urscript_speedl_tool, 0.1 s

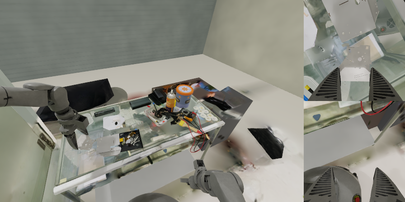R 251 846 279, 0 95 33, 100 0 0, 119. L -407 635 414, 0 100 0, -16 0 -99, 88. Base. Camera 655, 1 63 78, 100 -1 0

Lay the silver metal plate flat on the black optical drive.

speedl(in_tool([0.000, 0.000, 0.000, 0.00, 0.00, 0.00]), a=5) # right
rq_move(2) # right
speedl(in_tool([-0.003, 0.001, -0.050, 0.00, 0.00, 0.00]), a=5) # left
rq_move(80) # left
set_base([0.000, 0.000, 0.00])
